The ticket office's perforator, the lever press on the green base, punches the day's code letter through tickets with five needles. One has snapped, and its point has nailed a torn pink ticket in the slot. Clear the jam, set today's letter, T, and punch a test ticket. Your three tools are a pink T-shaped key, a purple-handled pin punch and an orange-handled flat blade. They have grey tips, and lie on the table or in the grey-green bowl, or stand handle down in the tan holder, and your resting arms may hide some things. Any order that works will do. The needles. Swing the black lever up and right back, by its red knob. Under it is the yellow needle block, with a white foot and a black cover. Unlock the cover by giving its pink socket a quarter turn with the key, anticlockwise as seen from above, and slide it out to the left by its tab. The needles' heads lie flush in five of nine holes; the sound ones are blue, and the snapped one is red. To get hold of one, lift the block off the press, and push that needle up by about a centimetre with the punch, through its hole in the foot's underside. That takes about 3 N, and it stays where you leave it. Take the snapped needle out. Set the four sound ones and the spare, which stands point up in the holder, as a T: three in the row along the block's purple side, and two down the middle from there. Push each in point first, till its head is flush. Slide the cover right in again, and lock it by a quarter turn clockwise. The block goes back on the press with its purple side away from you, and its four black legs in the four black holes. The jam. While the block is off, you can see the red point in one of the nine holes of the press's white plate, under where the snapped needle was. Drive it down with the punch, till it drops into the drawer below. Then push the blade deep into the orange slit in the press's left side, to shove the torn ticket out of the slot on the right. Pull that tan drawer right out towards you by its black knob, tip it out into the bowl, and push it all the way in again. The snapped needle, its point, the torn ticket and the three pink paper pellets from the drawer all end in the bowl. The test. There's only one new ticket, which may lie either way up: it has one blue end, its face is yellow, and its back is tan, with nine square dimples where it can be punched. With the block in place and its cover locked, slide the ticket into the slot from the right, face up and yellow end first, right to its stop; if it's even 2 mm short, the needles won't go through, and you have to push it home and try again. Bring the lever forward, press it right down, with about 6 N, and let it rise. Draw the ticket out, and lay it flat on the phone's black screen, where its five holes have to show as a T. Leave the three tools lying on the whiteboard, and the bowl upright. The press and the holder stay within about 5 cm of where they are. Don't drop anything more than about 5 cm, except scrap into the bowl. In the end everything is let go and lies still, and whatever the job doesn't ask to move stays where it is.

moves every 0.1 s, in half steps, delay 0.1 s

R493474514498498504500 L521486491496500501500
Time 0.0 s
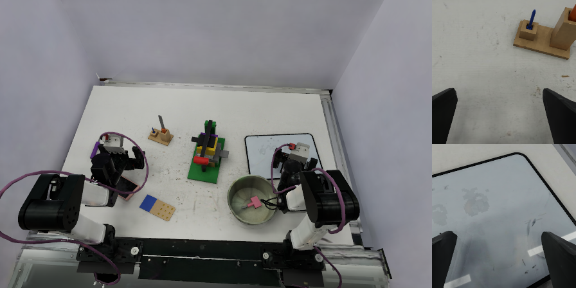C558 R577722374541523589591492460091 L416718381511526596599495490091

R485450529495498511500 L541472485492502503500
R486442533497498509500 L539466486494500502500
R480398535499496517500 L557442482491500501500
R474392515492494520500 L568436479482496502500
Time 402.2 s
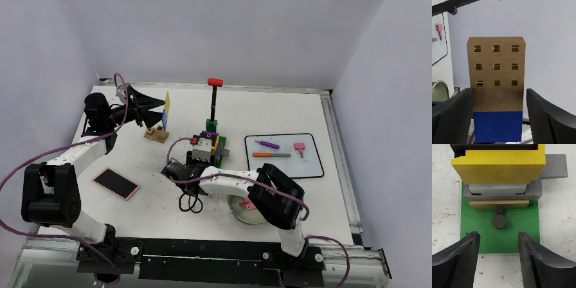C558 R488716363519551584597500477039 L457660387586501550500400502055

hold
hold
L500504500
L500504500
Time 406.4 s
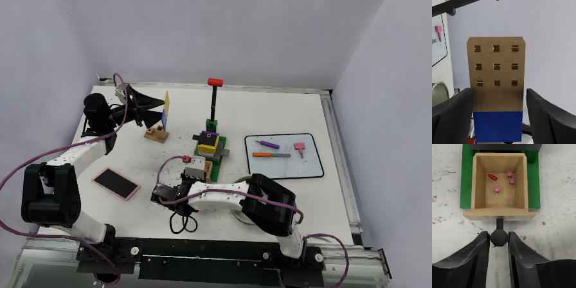C558 R484713347519552583598498479017 L456660387586501551500400502055

R534362475501492494490
R547368469500490486490
R564384458500484478490
R576392452501480480490
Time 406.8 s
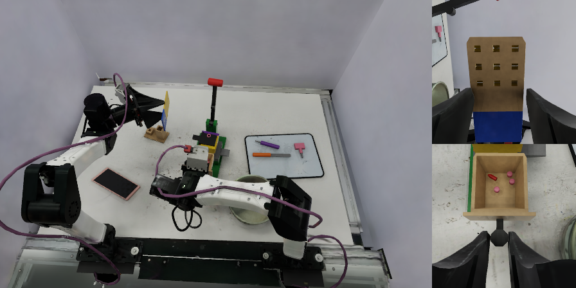C558 R487697345517552584598498482017 L456660387586501551500400502055

R590408448502476477490
R576442459502482477490
R579472460500480471490
R582494458501478468490
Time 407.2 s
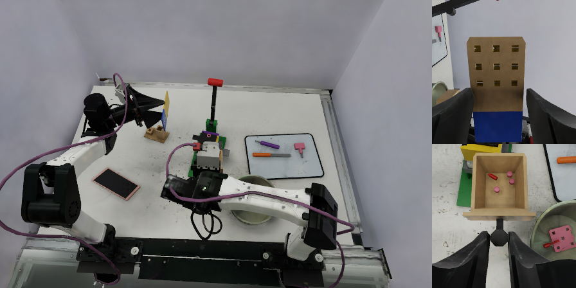C558 R496685339511551585599493491017 L456660387586501551500400502055

R594500450500474467490
R576488459502480477490
R573484462504480481490
R577496461503478476490
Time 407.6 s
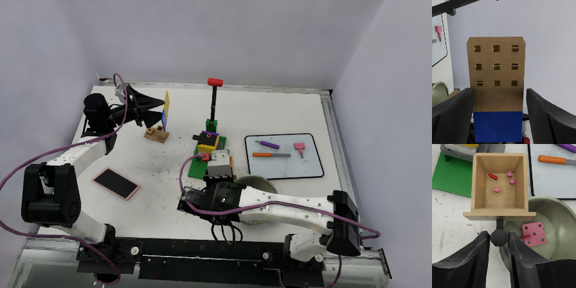C558 R507685333508551586599484501017 L456660387586501551500400502055

R592510454502476470490
R575502465503480476490
R570512468505482478490
R568530469505482478490
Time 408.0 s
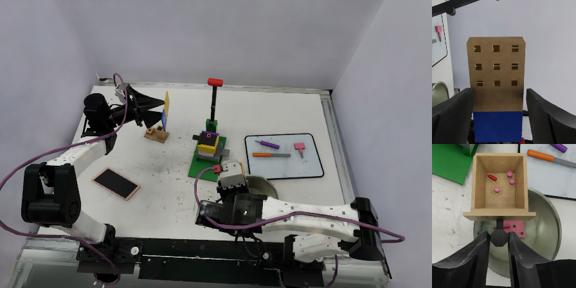C558 R517687327503551586596476511017 L456660387586501551500400502055

R575546468504482473490
R563532475506486480490
R548528485505490485490
R537530490507492488490
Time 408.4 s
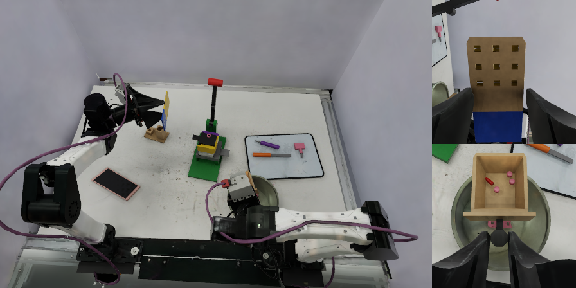C558 R525694322500552586593468520017 L456660387586501551500400502055

R532534494505494489490
R524530494506496494490
R515520497506496498490
R512516497507498500490
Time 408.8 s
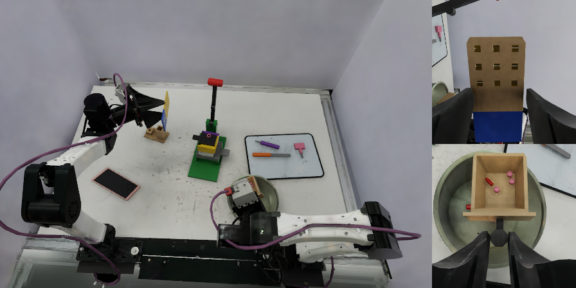C558 R529700320501552585590462522017 L456660387586501551500400502055

R512512500506498501490
R512510500506498501490
R512510500506498501490
R512510500507498500490
